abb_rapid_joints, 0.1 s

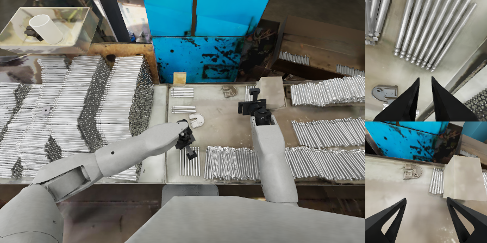R joints 6 -9 -1 97 1 -40 0, 592 -308 120, 77 -11 -63, 0 -98 17, 89. L joints 28 37 -72 -102 -51 -2 78, 375 58 57, -2 -1 -100, -44 90 0, 25. Torso joints -67. Base. Head 0 66. Camera 162 59 840, 40 0 -91, 0 -100 -1
T_ROB_R: MoveAbsJ [6.1,-9.4,-0.9,96.8,0.9,-40.4,0.0], vmax, fine, tool0;
T_ROB_R: g_MoveTo 88.9;
T_ROB_L: MoveAbsJ [28.0,36.9,-71.5,-102.0,-50.9,-1.8,78.4], vmax, fine, tool0;
T_ROB_L: g_MoveTo 25.3;
Set_torso [-67.0];
Set_base [0.0,0.0,0.0];
Set_head [0.0,66.0];

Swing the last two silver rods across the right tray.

T_ROB_L: MoveAbsJ [28.3,39.6,-76.4,-106.5,-55.2,-10.2,76.6], vmax, fine, tool0;
T_ROB_L: g_MoveTo 24.5;
Set_base [-0.2,0.1,0.0];
